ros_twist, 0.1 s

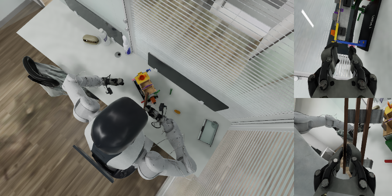R 262 11 235, -6 99 16, 66 16 -74, 8. L 316 331 128, 55 -83 6, -13 -15 -98, 24. Camera 139 -96 1312, 17 13 -98, 63 -77 1

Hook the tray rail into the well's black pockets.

right_twist: {linear: {x: 0.054, y: 0.263, z: 0.049}, angular: {x: -0.89, y: 0.22, z: 1.17}}
right_gripper: {position: 0.000}
left_twist: {linear: {x: 0.000, y: 0.000, z: 0.000}, angular: {x: 0.00, y: 0.00, z: 0.00}}
left_gripper: {position: 0.024}
